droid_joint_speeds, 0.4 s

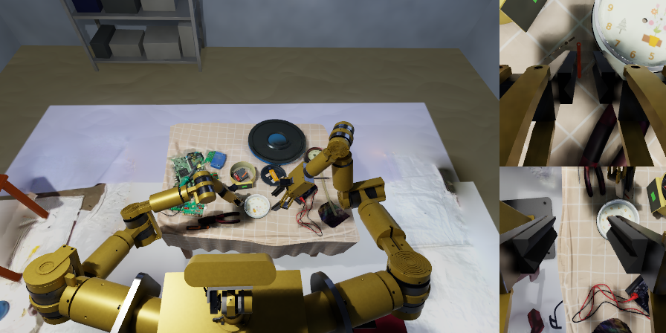R joints -30 76 82 -102 62 138 -22, 375 -149 271, 3 40 -91, 100 -7 0, 50. L joints 24 94 -21 -62 -50 74 -25, 501 -7 38, 22 -35 -91, -77 -63 6, 16. Camera -143 -17 1248, 57 -3 -82, -2 -100 2

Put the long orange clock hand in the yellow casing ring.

[0.00, 0.00, 0.00, 0.00, 0.00, 0.00, 0.00, 0.44, 0.00, 0.00, 0.00, -0.01, 0.01, 0.00, 0.00, 0.87]
